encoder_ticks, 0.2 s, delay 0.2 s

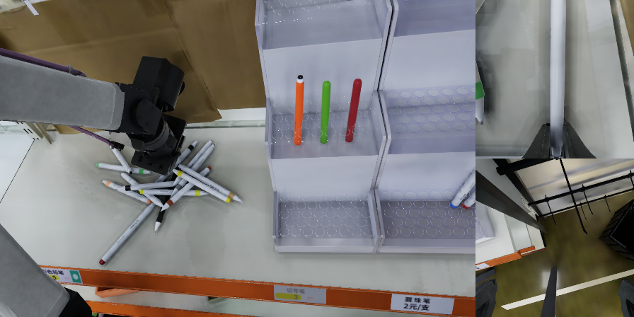R joints -13 75 91 -80 -6 -10, 275 -353 302, 45 1 -89, -1 -100 -2, 90. L joints 3 103 49 -17 -17 -86, 343 376 13, 29 30 -91, 95 -2 30, 9. Camera 57 6 550, 47 35 -81, 37 -91 -18
1903,2905,3081,1141,1976,1930,90,2084,3218,2604,1849,1858,1068,9

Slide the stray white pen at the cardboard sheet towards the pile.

1903,2905,3081,1141,1976,1930,90,2088,3195,2587,1820,1859,1062,3
